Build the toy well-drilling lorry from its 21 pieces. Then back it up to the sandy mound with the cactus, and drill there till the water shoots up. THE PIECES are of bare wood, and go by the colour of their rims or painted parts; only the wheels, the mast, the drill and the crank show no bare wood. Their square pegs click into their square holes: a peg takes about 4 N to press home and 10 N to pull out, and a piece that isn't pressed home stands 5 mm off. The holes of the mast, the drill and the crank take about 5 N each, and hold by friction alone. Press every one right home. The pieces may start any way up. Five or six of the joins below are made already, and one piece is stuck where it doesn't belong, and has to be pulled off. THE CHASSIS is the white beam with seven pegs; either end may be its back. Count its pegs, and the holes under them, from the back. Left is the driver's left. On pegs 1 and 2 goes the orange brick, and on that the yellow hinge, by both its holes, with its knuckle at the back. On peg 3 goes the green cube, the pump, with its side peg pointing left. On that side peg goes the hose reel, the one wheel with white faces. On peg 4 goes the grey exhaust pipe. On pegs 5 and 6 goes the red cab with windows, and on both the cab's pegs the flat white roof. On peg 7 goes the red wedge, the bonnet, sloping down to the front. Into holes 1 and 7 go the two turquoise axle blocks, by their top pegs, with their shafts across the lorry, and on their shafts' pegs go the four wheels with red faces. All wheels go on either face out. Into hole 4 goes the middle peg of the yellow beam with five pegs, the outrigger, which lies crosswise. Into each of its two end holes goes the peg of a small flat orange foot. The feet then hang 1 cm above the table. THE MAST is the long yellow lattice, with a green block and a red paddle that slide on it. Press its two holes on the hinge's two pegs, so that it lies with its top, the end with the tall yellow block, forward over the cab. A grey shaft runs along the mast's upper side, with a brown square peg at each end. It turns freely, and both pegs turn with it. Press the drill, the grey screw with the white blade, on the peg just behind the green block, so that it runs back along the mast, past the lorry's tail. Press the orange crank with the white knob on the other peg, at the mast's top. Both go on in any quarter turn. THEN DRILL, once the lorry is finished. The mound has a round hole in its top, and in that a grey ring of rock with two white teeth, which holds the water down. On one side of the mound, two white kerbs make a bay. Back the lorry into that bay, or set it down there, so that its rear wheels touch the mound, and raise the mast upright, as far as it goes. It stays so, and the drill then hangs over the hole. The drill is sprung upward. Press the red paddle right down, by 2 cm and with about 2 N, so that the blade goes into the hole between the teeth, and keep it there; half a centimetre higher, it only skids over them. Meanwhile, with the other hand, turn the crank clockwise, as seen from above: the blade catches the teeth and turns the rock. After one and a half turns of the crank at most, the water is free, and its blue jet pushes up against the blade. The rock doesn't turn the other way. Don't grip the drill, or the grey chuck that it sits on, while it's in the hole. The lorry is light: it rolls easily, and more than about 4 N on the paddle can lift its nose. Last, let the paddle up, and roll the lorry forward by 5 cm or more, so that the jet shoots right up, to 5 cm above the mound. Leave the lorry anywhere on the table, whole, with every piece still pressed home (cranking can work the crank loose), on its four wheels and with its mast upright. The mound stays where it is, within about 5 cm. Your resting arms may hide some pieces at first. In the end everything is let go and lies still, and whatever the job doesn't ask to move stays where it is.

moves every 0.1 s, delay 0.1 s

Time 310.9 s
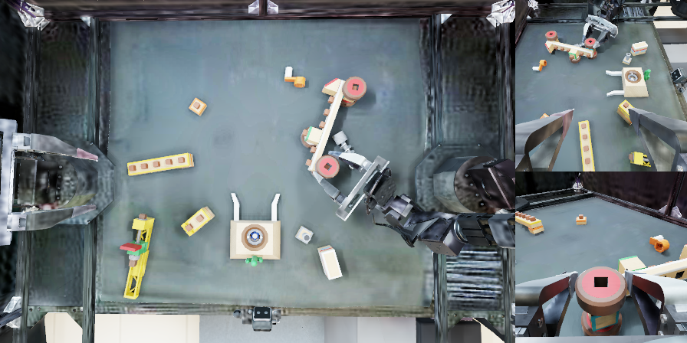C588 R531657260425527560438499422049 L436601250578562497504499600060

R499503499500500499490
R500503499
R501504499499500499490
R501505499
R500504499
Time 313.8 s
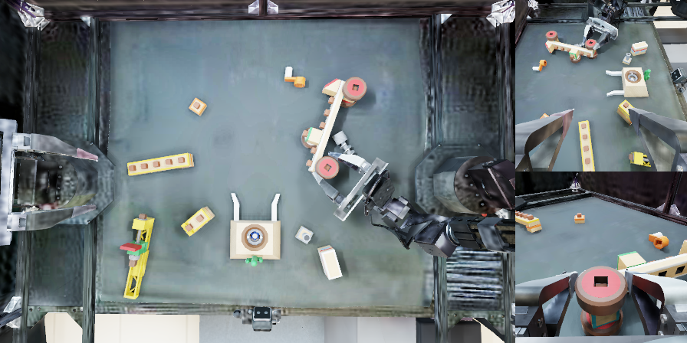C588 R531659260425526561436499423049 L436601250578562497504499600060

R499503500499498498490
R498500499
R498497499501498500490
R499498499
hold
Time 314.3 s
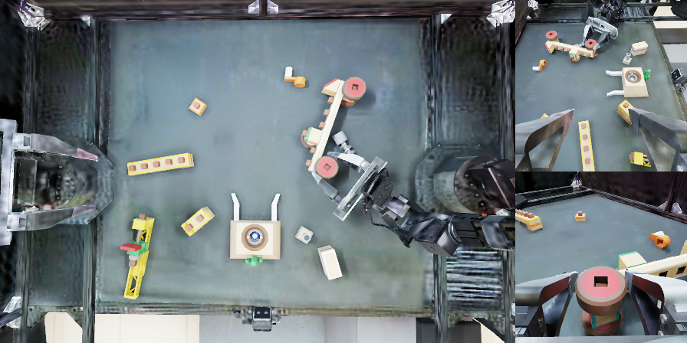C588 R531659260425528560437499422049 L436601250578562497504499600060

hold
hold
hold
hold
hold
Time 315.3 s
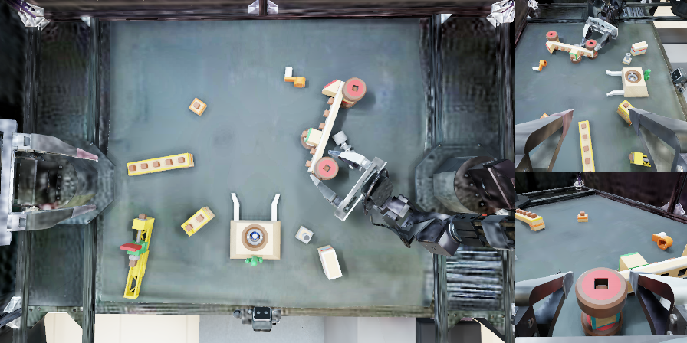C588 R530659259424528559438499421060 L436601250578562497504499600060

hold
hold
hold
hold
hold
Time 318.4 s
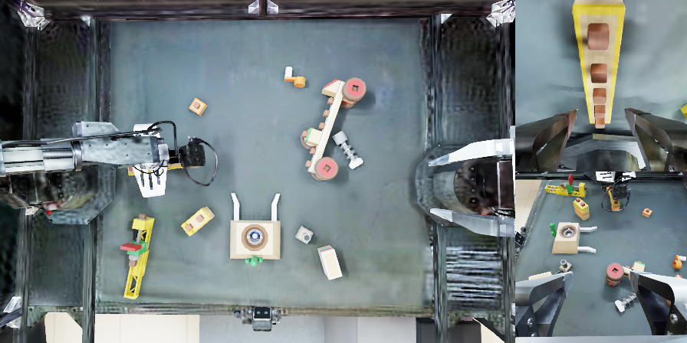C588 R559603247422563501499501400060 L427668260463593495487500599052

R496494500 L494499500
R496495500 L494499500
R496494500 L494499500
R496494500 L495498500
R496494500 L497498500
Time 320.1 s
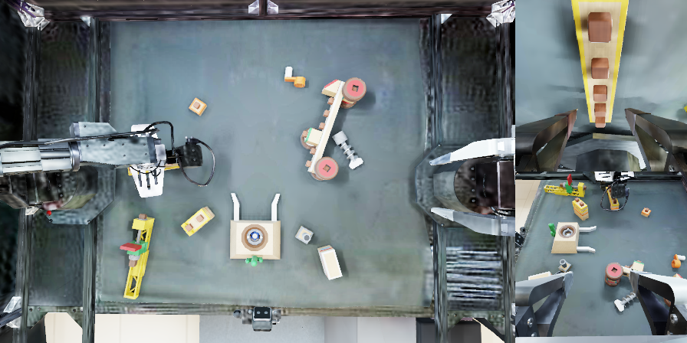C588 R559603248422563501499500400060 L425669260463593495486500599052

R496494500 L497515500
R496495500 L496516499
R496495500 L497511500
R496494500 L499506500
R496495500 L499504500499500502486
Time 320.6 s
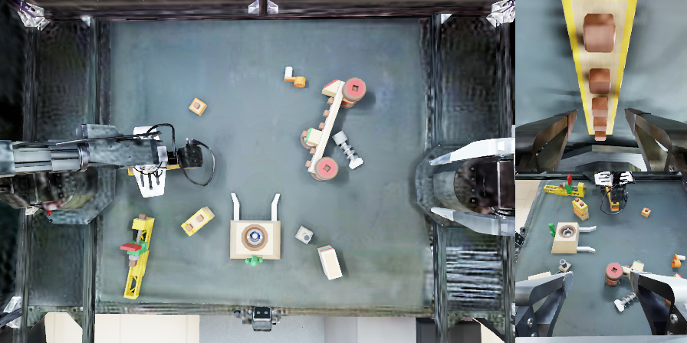C588 R559603248422563501499500400060 L424674260463593495486500599052

R496495500 L499503500499500502486
R496495500 L499503500500500501460
R496494500 L499502500500500501461
R496495499 L500502500500501501470
R496494500 L499502499499501501470
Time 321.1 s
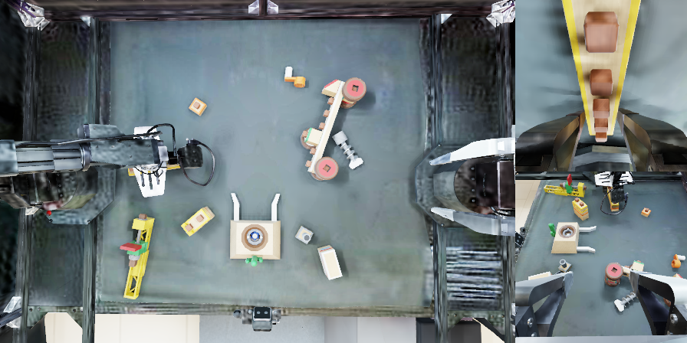C588 R559603248422563501499500400060 L424674260462592495486500599031

R496495499 L500502500500500501470
R496495499 L500502500
R496494499
R496495499 L499502499
R496495499 L500502500
R496495499
R496494499
R496495499 L499502499
R496495499 L499502499
R496495499
R496495499 L499502500
R496495499
R496494499
R496494499
R496494499 L501489500
R496495499 L501476500500499500490
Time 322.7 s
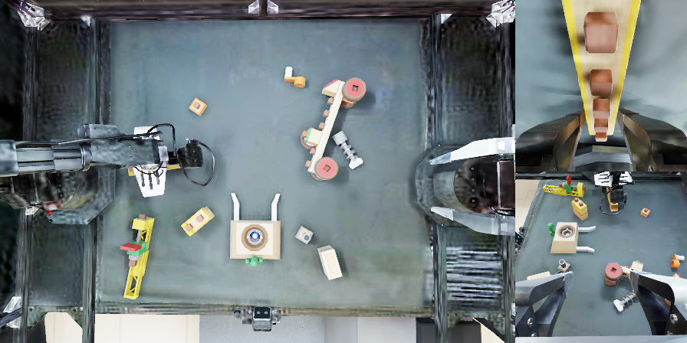C588 R559603248422563502498501400060 L424674260462592495486500599031

R496494499 L523469512500489500490
R496495499 L547468523500479500490
R496495499 L559475537499472501490
R496495499 L560481544498470502490
R496494499 L557485552498470502490
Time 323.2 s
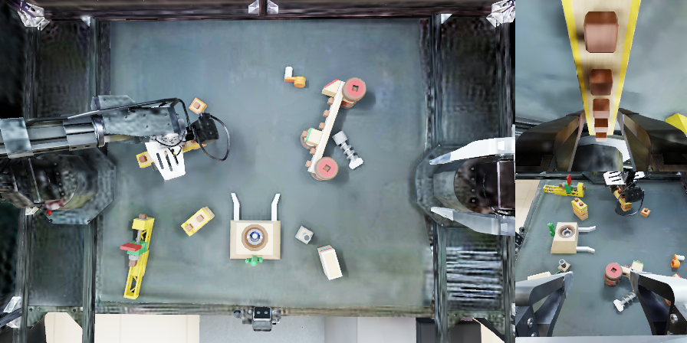C588 R559603248422563502498501400060 L437664268461591485463499593031

R496495499 L552487557497470502490
R496494499 L544489562497470502490
R497497499 L538490566497471501490
R497499499 L528494559497476500490
R498499499 L520497552498480500490
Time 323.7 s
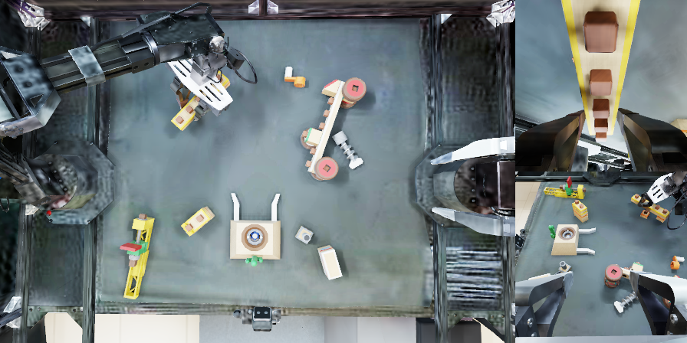C588 R559602248422562502498500400060 L456661293466587464426499567031

R498499500 L513507531499489499490
L508514514500495498490
R498500500 L507510504
R498500500 L506502501
R498499500 L504496501
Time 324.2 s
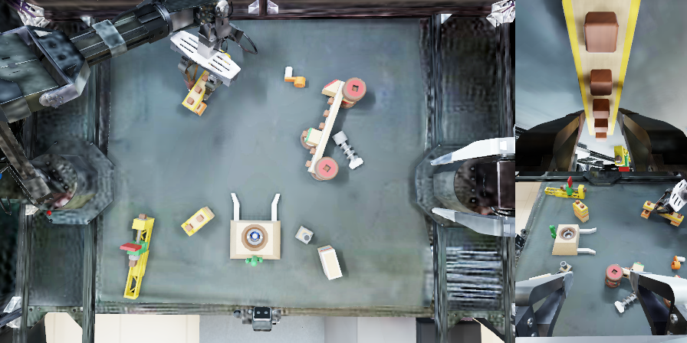C588 R559602248422562501498500400060 L459666303471586458417499556031

R498499500 L504495500
R498500500 L503495500
R498499500 L504495500
R498499500 L504495500
R498499500 L503495500
R497499500 L503495500
R498499500 L503495500
R498500500 L504494500
R498499500 L503495500
R498500500 L503495500
R498500500 L506498500502501498490
R498500500 L508502500502501497490
R498500500 L508501500502501497490
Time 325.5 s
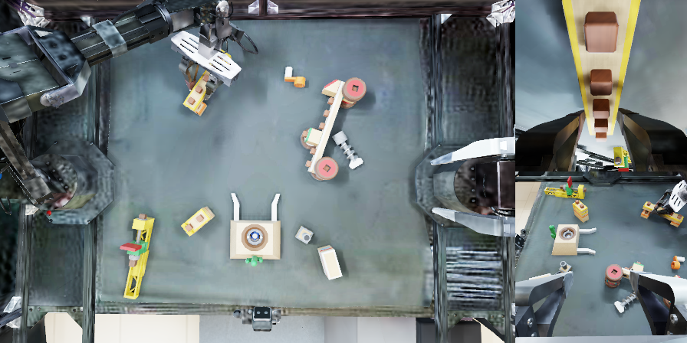C588 R559602248422562501498500400060 L460666303472586459417499556031

L506500500
R498499500 L502500499
R498500500 L501499499
R498500500 L500500499
R498500500 L498500499
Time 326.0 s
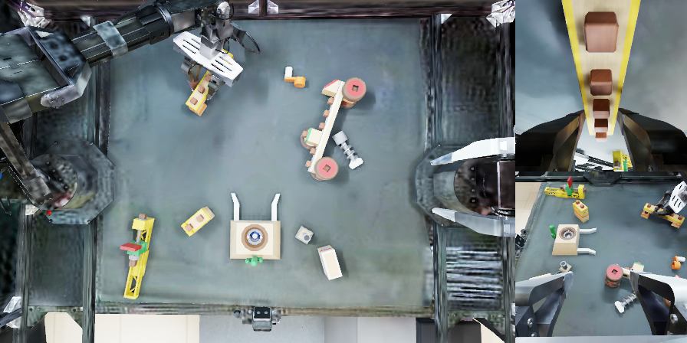C588 R559602248422562501499500400060 L461667303473587460417500556031

R498500500
R498500500 L500498499
R498500500 L501497500
R498499500 L501497500
R498499499 L501497500
R498500500 L501497500
R498499500 L501497500
R498499499 L500497500
R498499500 L501497500
R498500500 L501497499
L500497500
R497499500 L501497500
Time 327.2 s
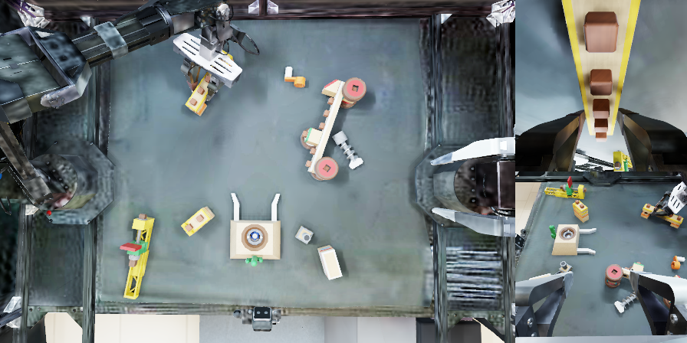C588 R559602248422562501499500400060 L460667303473587460417500556031

R498500500 L500497499
R498499500 L500497500
R498500500 L501497500
R498499500 L502498500500500500490
R498499500 L502497500
R498499500 L502498501
R498500500 L502498501
R498500500 L502498500
R497499501 L502499500
R498500500 L502499501
R498499500 L501499501
R498499500
R498499501 L502498500
R498500500 L501498500
R498500500 L501498500
R498499500 L502499500
R498499500 L502498500
R498499500
R498500500 L502499500
R498500500 L502498500
R498500500 L501498500
L501498500
R498499500
R498499500 L501498500
R498499500 L502499500
R498499500 L503499501
R498499500 L503499501499499500490
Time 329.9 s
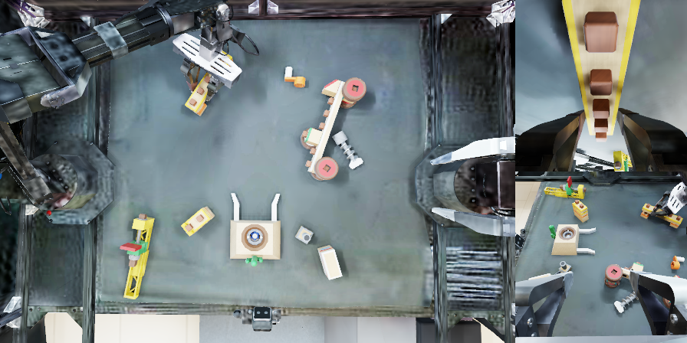C588 R559602248422562501499500400060 L460668303472587459417500556031

L503500501
L503500502
L502502501
L502502501
L502502502
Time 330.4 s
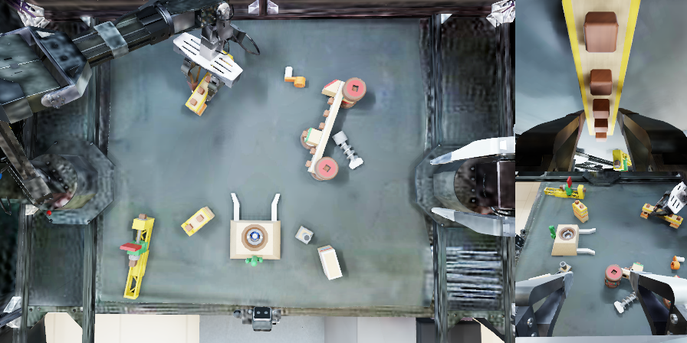C588 R558601248422562501498500400060 L461667303473587459417500556031

L502502501
L502502501
L501502501
L502502502
L502502501
L502502502
L501502501
L502502501
L501502502
L502502501
L502502501
L501501501
L502501501
L501501501
L501503502
L501506503
L501507502
L501505502
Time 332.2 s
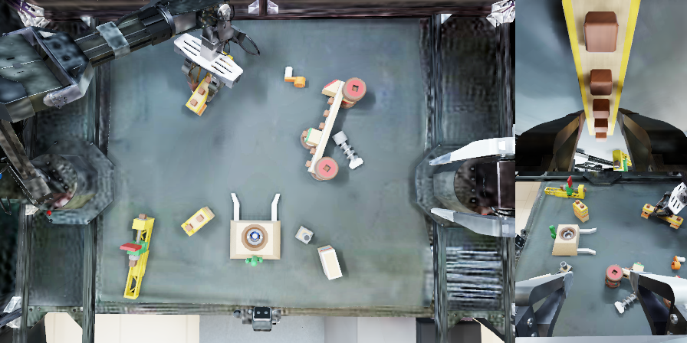C588 R558601248422563501498500400060 L461668303472587458417500556031

L501505503
L501506502
L500507502501500501490
L499508502
L499509503501500501490
L498511503
L499510504
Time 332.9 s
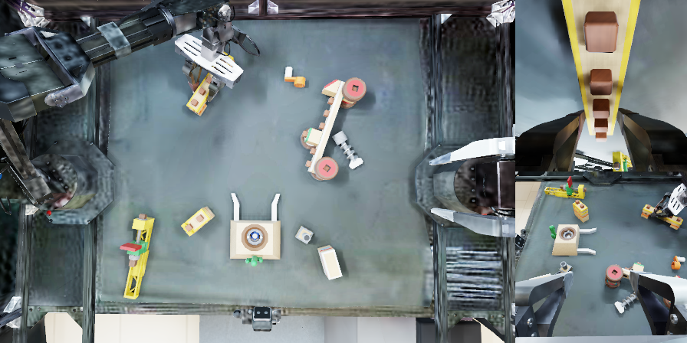C588 R558601248422563501498500400060 L461669303472587459417500556031

L499507502
L498505501
L499504501
L499504501
L499505501
L498505501
L499505501
L498504501
L498505501
L499504501
L499505501
L499504501
L498505501
L499504501
L497507502500500502490
L496510502
L496512502501501502490
L495512502
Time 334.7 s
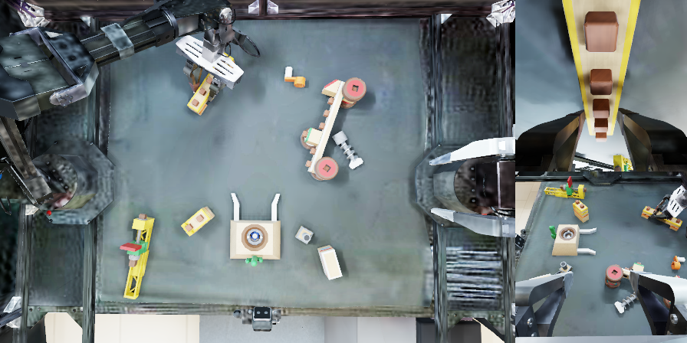C588 R558601248422563501498500400060 L461671303472587459417499556031

L495511500502501503490
L494510499501500505490
L497509500503500502490
L499508501504501499490
L496509502500501500490
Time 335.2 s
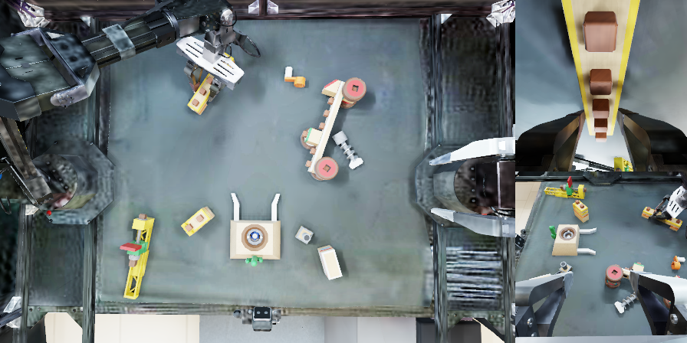C588 R558601248422563501498500400060 L461671304471588461417498556030

L491510502495500503490
L494510503497500501490
L497509504500500498490
L496509503501500500490
L497509501501500502490
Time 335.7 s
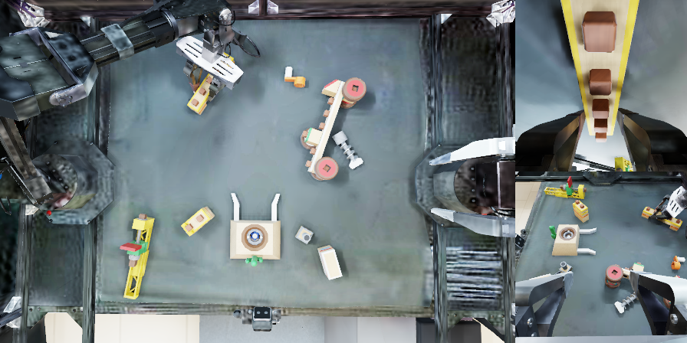C588 R558601248422563501498500400060 L461671304472587460418500557030

L498506499500500502490
L500503499
L500500500499499501490
L500497498
L501498499
hold
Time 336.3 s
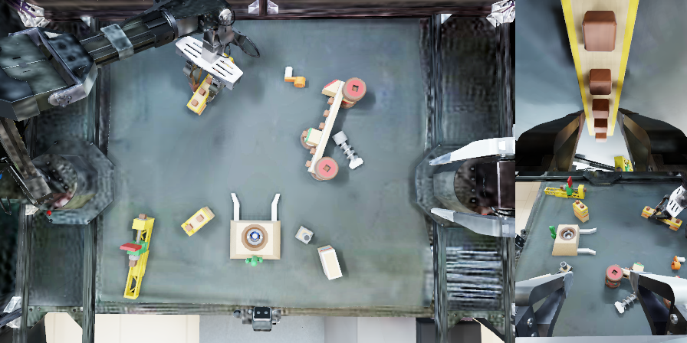C588 R558601248422563501498500400060 L460671303472587460417499556030

L502499501
L502499501
hold
L502500501
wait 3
L499504501
L497508501501501501490
L495511502
L493513501501501503490
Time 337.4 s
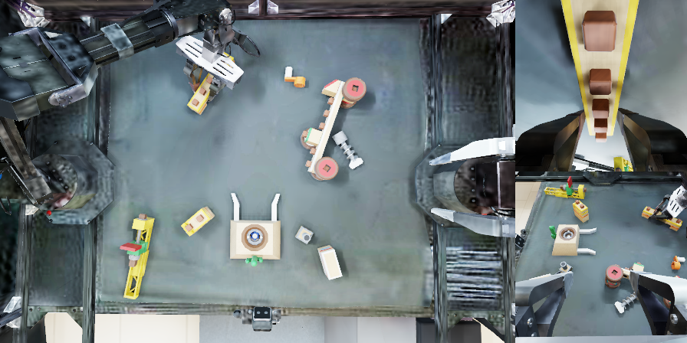C588 R558601248422563501498500400060 L461671304472587460417499556030

L492511497500501505490
L491511495500501507490
L495511497502501504490
L499510500503501500490
L493511500498501501490
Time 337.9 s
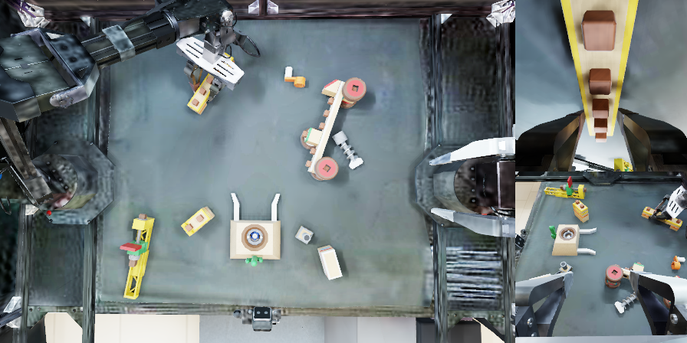C588 R558601248422563501498500400060 L461671304471588462417497556030

L489511501494501503490
L493510502496501500490
L496510504499500497490
L495510501501500500490
L494511499501500503490
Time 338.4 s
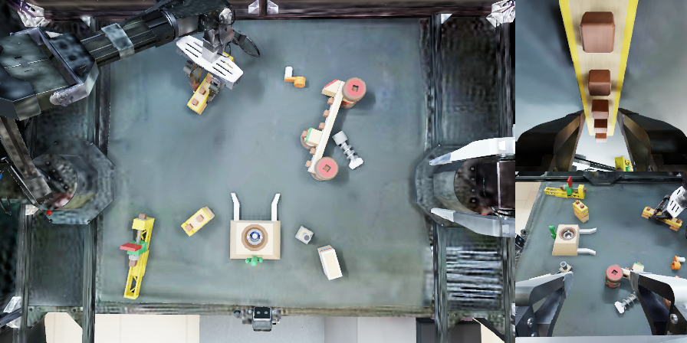C588 R558601248422563501498500400060 L460671304472587460418500557030

L496507499
L499503498500500502490
L499500498499500501490
L500497497498500500490
L500497497
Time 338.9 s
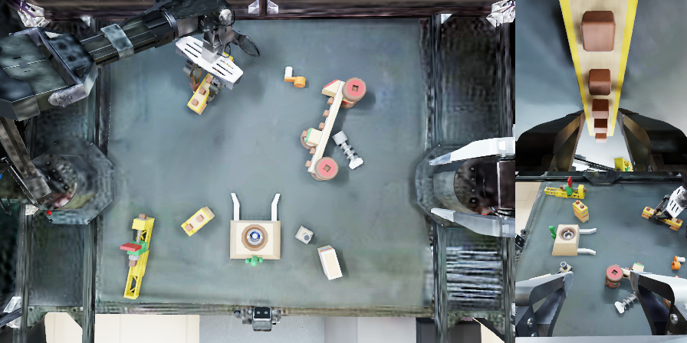C588 R558601248422563501498500400060 L460671304472587460417499556030

L501498499
hold
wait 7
L500500499500500500514
L499500500500500500514
L500500500500500500512
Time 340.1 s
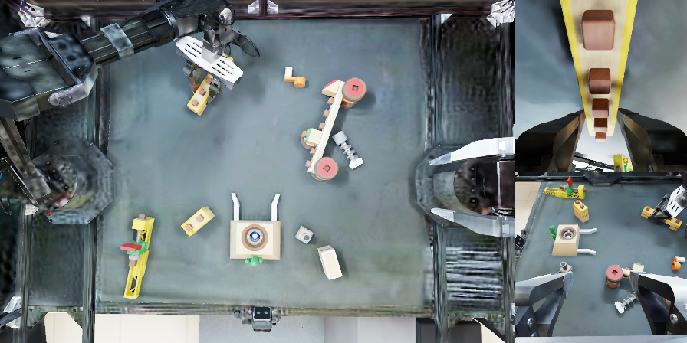C588 R558601248422563501498500400060 L460671303472587459417499556036

hold
hold
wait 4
L501489503
L502478506
R493503502500501495491 L508458499504503495500
